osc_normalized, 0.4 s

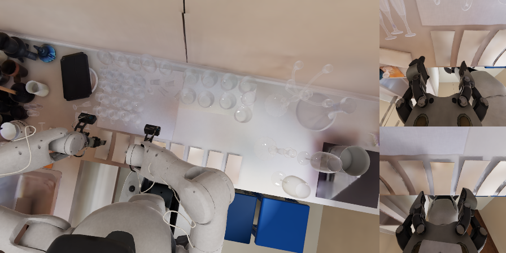R 285 19 101, 0 0 -100, 1 -100 0, 83. L 284 309 103, 1 0 -100, -1 -100 0, 77. Camera 390 -136 1071, 5 1 -100, 18 -98 0

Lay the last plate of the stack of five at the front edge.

done
